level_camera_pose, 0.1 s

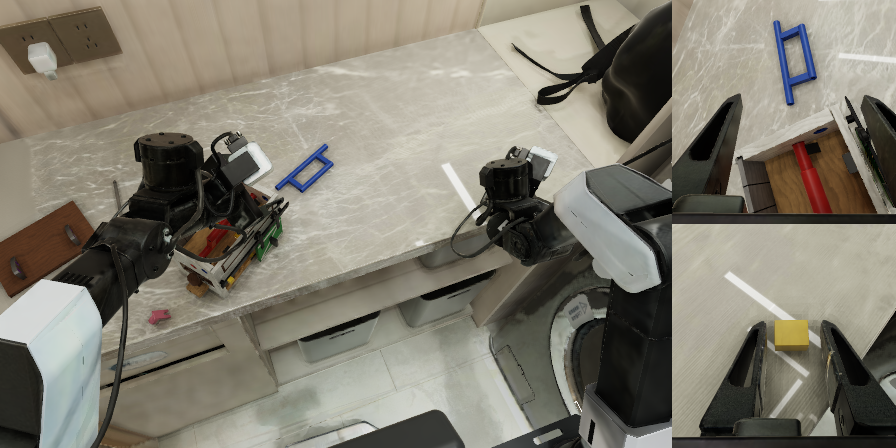R 337 662 473, 44 51 74, 86 0 -51, 34. L -113 534 401, 49 52 70, 58 41 -71, 76. Camera 675, 0 85 52, 100 0 0
R584665368544551574586500449034 L472633350549552570558541429076

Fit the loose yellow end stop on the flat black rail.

R585666369543551575586500450035 L472633350549552570558541430076
